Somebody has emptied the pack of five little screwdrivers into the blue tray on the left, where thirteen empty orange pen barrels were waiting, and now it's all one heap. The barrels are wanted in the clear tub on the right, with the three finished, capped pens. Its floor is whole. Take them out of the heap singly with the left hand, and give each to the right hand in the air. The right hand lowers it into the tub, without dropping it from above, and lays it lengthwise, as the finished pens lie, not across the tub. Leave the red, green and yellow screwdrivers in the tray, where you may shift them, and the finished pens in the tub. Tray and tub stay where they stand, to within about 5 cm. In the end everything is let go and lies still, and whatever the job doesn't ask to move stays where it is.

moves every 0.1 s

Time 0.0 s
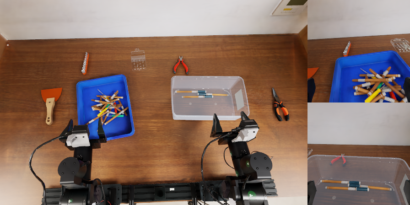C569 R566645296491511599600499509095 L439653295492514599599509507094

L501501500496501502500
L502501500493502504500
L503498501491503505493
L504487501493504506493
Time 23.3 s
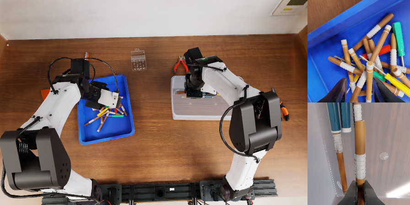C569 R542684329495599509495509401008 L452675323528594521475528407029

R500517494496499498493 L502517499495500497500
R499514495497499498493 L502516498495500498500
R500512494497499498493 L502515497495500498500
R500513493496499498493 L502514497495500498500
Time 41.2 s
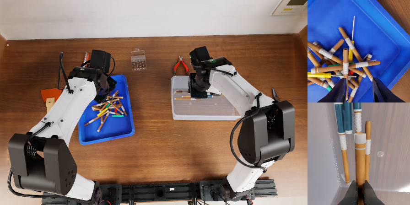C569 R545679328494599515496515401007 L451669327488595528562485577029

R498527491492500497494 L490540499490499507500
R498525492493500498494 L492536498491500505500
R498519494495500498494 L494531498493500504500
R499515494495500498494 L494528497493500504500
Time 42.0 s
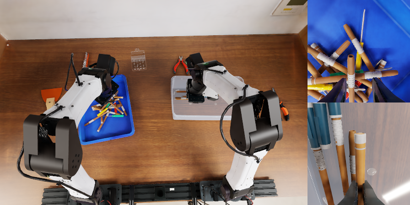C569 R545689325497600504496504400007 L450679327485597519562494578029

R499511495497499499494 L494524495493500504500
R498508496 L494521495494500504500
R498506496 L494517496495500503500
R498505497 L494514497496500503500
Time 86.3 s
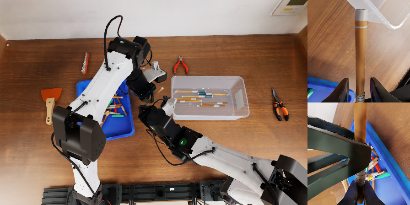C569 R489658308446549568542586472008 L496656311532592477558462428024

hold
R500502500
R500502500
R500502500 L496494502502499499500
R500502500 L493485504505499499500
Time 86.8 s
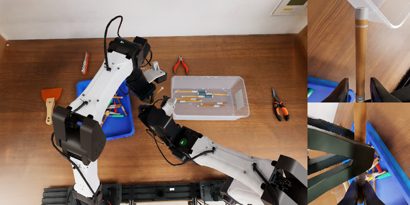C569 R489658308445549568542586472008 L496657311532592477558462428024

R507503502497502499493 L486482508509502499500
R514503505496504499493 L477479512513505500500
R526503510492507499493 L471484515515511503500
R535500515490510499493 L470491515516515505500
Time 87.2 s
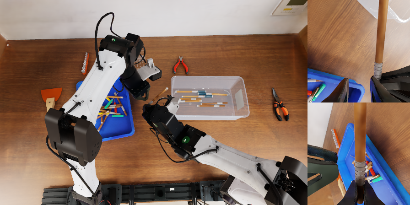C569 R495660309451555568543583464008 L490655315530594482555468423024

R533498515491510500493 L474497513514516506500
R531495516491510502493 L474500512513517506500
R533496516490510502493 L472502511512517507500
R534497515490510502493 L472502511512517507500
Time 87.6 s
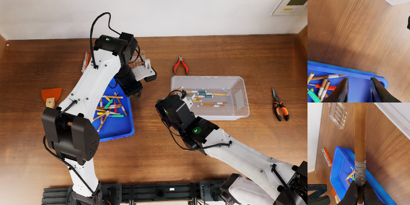C569 R508661314461563567538577449008 L483658319523596487544478413024

R533496515490510502493 L471502511512517508500
R534497516489511501493 L471502512512518508500
R533496516490510501493 L472501511512517508500
R533497516490510501493 L471500511512517508505
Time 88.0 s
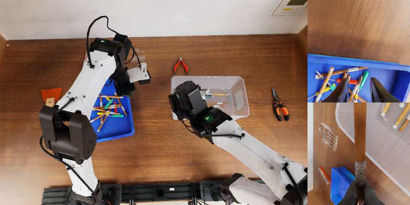C569 R522660318471571564531570436008 L475663323515599493531488406025

R534500516489510501493 L471500511512518508505
R533502516489510501493 L471499511512517508500
R534506516488510500493 L471499511511518508500
R535509515486510499493 L471499510511518509500
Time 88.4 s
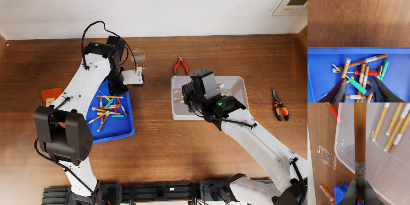C569 R535659323479578559522562425008 L468667327509600500516499401029

R534508515487510500493 L472499510511517509500
R534507516488510500493 L472499509511517509500
R535508515487511500493 L472499510510517509500
R535508515487510499493 L472498509510516508500
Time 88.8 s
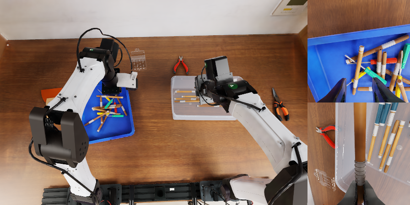C569 R546660327486585552513553416008 L461670330503600507502507400029

R531508514488509500493 L478496507508513507500
R526508512490508500493 L484493504506510505500
R522508510491506500493 L489490504505507504500
R518508507492505500493 L491490503505505503500
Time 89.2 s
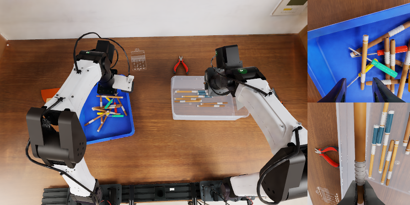C569 R557660331493590544503544410008 L456672332500599511490511401029

R515508506493504500493 L492490503505504503500
R511508504494503500493 L492489502505503502500
R509509503494503500493 L493488502504502502500
R509509502494502500493 L494488502504501502500
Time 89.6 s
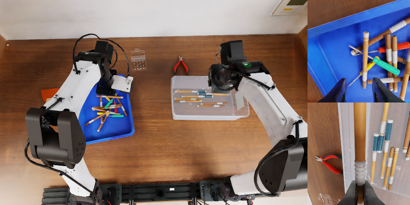C569 R560660333494591541500541409008 L455673332499599512488512402029

R509509503494503500493 L495488502504501501500
R510509503494503500493 L496488502504500501500
R509509502494502500493 L496488502504500501500
R506509501495502500493 L497490502503500501500
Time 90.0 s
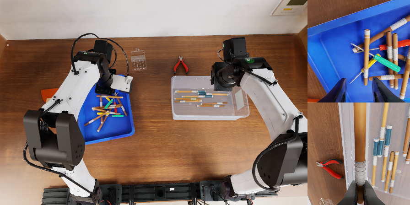C569 R563660334496592539497539408008 L455670333499599515487514402029

R503509500496501500493 L497494502
R502509499496500500493 L498499501
R502509498496500500493
R502509499496500500493
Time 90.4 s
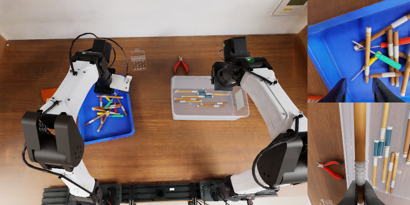C569 R563660334496592538497538408008 L454670333499599515487515402029

R502509499496500500493
R501508499497500500493
R500504499
hold
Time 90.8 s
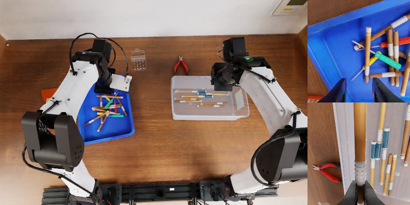C569 R564662334496593536497536407008 L454670333499599515487515402029

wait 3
R500516497494500500493
R500530495489500499493
R500533495489500499493
R500535493488500499493
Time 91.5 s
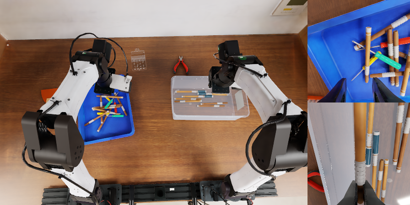C569 R564671332496597525497525403008 L454670333499599515487515402029

R500534491488500499493
R500530492489500500493
R500518495494500500493
R500504499
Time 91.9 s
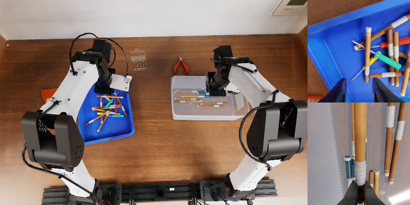C569 R564680330496599514497514401008 L454670333499599515487515402029

L508512501497501496500
L516526501494501491500
L520534501492501489500
R500509498497500500493 L517541498490501491500
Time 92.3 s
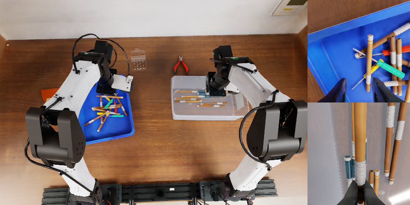C569 R564680330496599514497514401008 L456673334502599514487514402029

R500517496495500499493 L512539497490501493500
R500522494493500499493 L509535496491501495500
R500523493493500499493 L507532496492500497500
R500518495494500499493 L506527497493500497500
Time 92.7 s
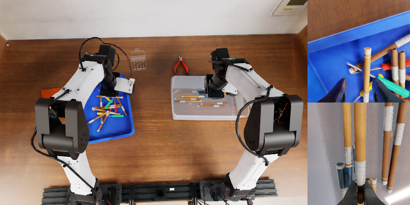C569 R564685329497600508497508400008 L458682333505600506487507401029

R500515495495500499493 L505524496494500497500
R500512496496500499493 L505521495494500497500
R500511496497500499493 L505520495494500498500
R500511496497500499493 L504521494494500498500
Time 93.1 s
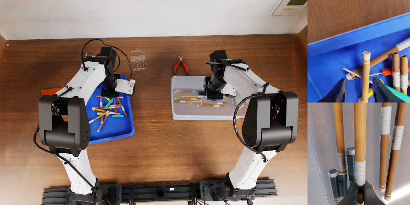C569 R564689328497600505497505400008 L458686333505600504487504401029

R500511496497500499493 L504522494494500498500
R500511495497500499493 L504520494494500498500
R500509496 L504518494494500498500
R500507496 L504515494495500498500
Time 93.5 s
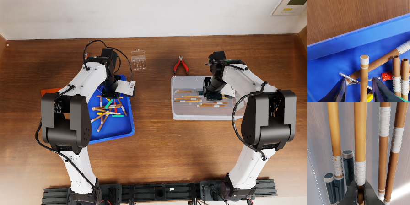C569 R564690327497600503497503400008 L458688333505600502487502401029

R500506496 L504513495496500497500
R500506496 L504512495496500497500
R500505496 L505512495496500497500
R500505496 L504511496497500498500
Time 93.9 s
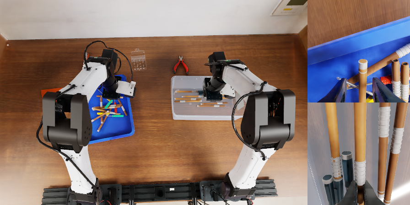C569 R564691327497600502497502400008 L459690332506600500487501401029

R500503497 L503507497
R501503497 L502503498
R501503497 L501502498
R501502497 L500502498
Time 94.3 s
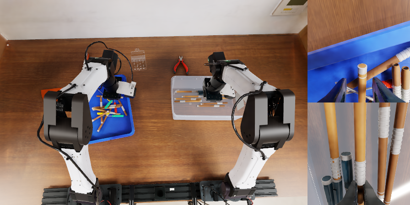C569 R564691327497600502497502400008 L459690332507600499487500401029

R501502497 L500502498
R501502497 L500502497
R501501498 L500502497
L500502498
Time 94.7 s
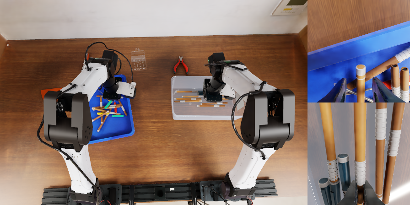C569 R564692326498600501497501400008 L459691332507600499487500401029

hold
hold
hold
R499500500500500501514 L500500500500500500472
R499500500500500501511 L500500500500500500472
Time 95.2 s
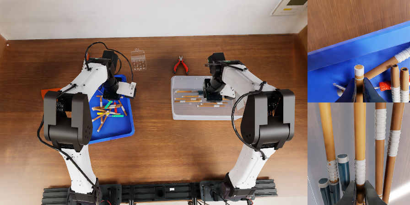C569 R564692326498600501497501400014 L459691331507600499487500401008

R499500500500500500508 L500500500500500500492
L500500500500500500494
L500500500500500500494
L500500500500500500494
R500491503502500501500 L500493500501500500494
R500483505505500501500 L500487501503500500494
R499462510511499501500 L503472502505498499494
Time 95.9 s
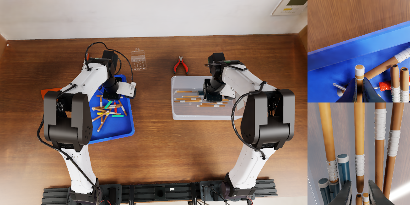C569 R564691326498600502497501400018 L459691331507600499487500401007

R498442514517499502500 L505457502507497499494
R496430515521499502500 L509452502507494498494
R495432511521498502500 L513451502507492497494
R495443506518498502500 L518456503505491497494
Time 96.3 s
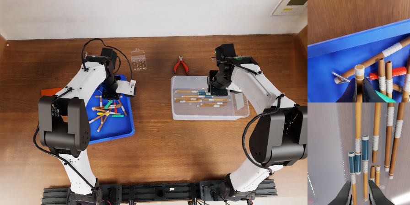C569 R564674330497598520496520402018 L460684329507600498493499400007

R486454498517495502500 L525458500502487496494
R476459492518491503500 L530458499500484495494
R476467491514491502500 L526463501502485495494
R471474488513489502506 L525465502502485495494
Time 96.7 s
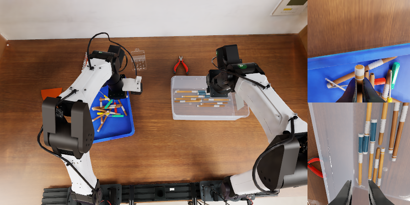C569 R559665328494594535501535406020 L467679326510599493506492400007

R466481485513487502506 L523466499500485495494
R462484480513485502500 L525465499500485495494
R462482480514485502505 L527466498499485494494
R462482480514484501505 L528468496498484494494
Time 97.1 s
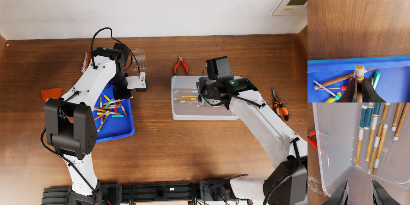C569 R547663323486589544513546412027 L473674322513598488520485403007

R463483480513485501500 L527469497498484494494
R463484481513485501500 L528471496498484495494
R464484481514485500500 L528471495497484495494
R466484481514486500500 L527473494496485495494
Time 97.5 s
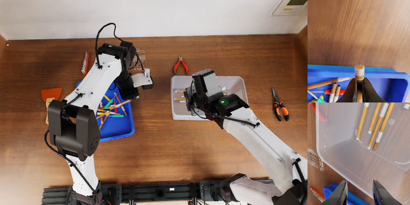C569 R535662317478583551524555420028 L479669319517597484532479408007

R466484480514486500508 L527474494496484494494
R465484480515486500508 L528475494496484494494
R466484481514486500500 L527475493495485495494
R467485481514486500505 L527475493495485495494
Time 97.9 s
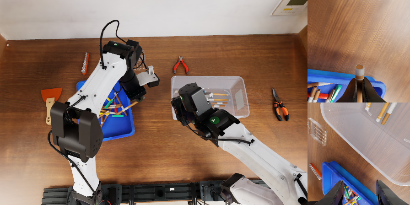C569 R520660310468575557535566433036 L487664315523595479546470416007

R467484481515486500505 L527476494496485495494
R467485480515487500500 L525478493495486495494
R467485480515487500500 L521479494496488495494
R466485481515487500500 L517481497498491496494
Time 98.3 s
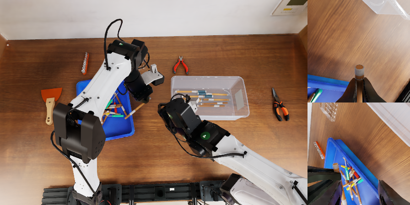C569 R508658304457567561543574448039 L493661312529593476555464425007

R470486483514488500500 L514482498499493496494
R470489490514490501506 L511484500501496497494
R472493496513492501506 L508485501502498497494
R478498499510494499500 L506486501503499498494
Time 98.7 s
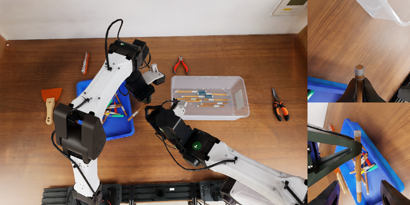C569 R496655302448557564544582463045 L495660311531592475559461429007

R485504504507496499500 L506486501503500498494
R488503508506498500500 L506486502503500498494
R490503509505499500500 L505486502503500498494
R492503508504499500500 L504488501503500498494
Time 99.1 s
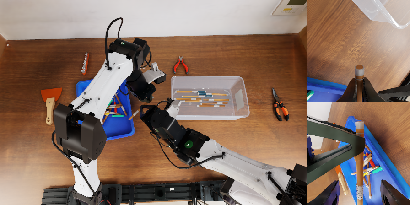C569 R492657304447553566543584467045 L496659312532592476559461429007

R493500507504499500500 L502491500
R495499505504499500500 L501493500
R495498506504499500500 L501493500
R495498507504499500500 L500493500
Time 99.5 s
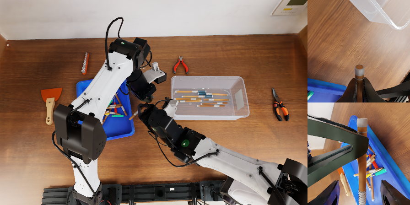C569 R490658306446551567542585468045 L496658312532592476558461429007

R495500507504500500500 L500494500
R496498506504499500500 L500495500
R498497504503499499500 L500498500
R499496503
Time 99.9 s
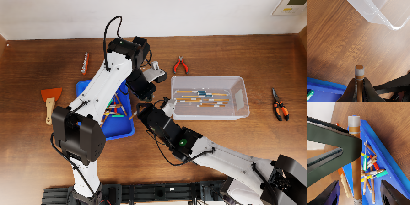C569 R489659307446550567541586469045 L496657312533592478558462428007

R498495502
R498495502
R498495502
R498494502
R499494502
R498495502
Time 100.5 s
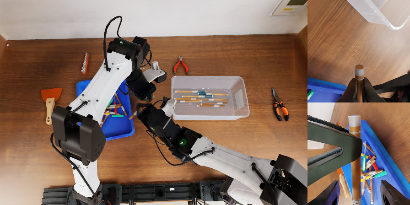C569 R489660307446550567543585471045 L496657312533592478558462428007

R499495502
R499495502
R499495502
R498495501
R499495501
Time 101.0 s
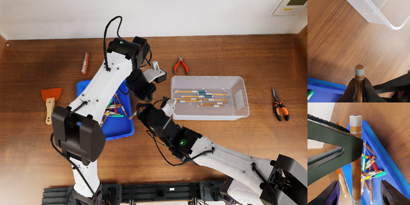C569 R489660307446550567544585471045 L496657312533592478558462428007

R499495502501501502460
R499495501501501502460
R499496501500501501479
R500498500500500501494
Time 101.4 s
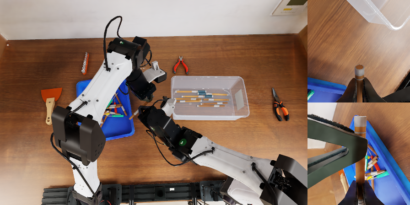C569 R489659307445549568543586472007 L496657312533592478558462428007

R500498500500501501494
R500498500500501501494
L500501500500500500518
L500501500500500500518
L500501499499500500513
hold
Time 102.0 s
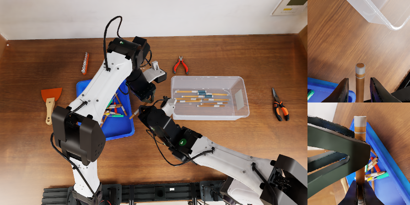C569 R489659308446549568542586472007 L496657312533592478558462428024

hold
hold
L496493502502500500500
L493486504505499499500
R505499501498501500494 L483482506509502499500
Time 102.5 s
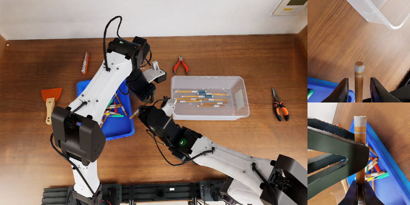C569 R489659308446549568542586471007 L496657312533592478558462428024

R510500503496503500494 L474480508512505500500
R523500507491507500494 L461491507513512504500
R534501511487511500494 L452506505512518509500
R525499508490509502494 L462513502507516509500
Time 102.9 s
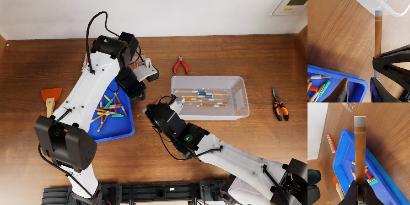C569 R498659310454557568541581459007 L487652313531594486551471419024

R523498508489509503494 L463515503508518510500
R529502508486511501494 L460515503509520510500
R525502507488509502494 L464513503508516509500
R525499508489510503494 L460512504509517510500
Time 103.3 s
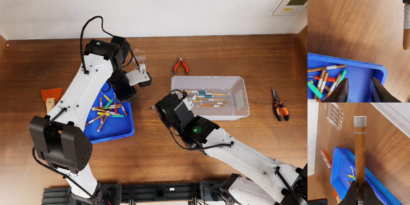C569 R507660312462565566536576446007 L479656313524596487540478411024

R530501508486511502494 L457513503510520510500
R525502507488509502494 L462510502508517509500
R525500508489510503494 L460511502508518510505
R529503507486511502494 L458513503509520511505
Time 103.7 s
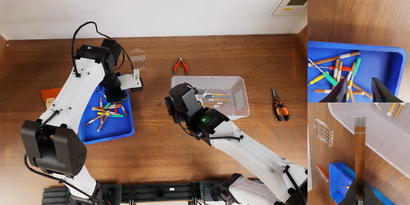C569 R518660314471575560528566431007 L469659315516598493524489404028

R525503507488509502494 L463511501507517510500
R525504508488510502494 L460511501507518511500
R529509507484510501494 L458513501508520511500
R524511506486509500494 L463511500506516510500
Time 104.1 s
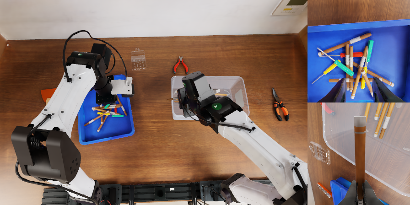C569 R529658317479582554517557420007 L459663316509600499508499400029

R525512508486509501494 L461511499506517511500
R526512506485509501494 L462511500506517510500
R525512506486509501494 L464510498505516510500
R520512505488508501494 L472508498503512509500
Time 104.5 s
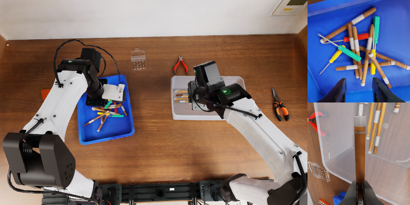C569 R539659319485588546507547412007 L450666317503600506494506400029

R516512503488507501494 L479505498502510507500
R516512503489506500494 L483504498501507506500
R513511503490505501494 L484504498501505505500
R510511502491504501494 L485504499501503505500
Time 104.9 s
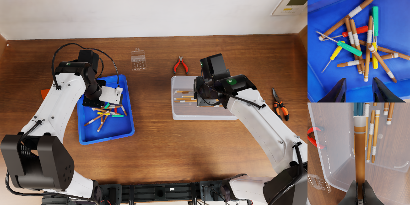C569 R544659321488591540501540408007 L448667317501600507486507401029

R508511500492503501494 L486503499501502504500
R506512499493503501494 L487503498500501504500
R507512499493503500494 L489502498500501504500
R508512500492503500494 L489502498500500504500
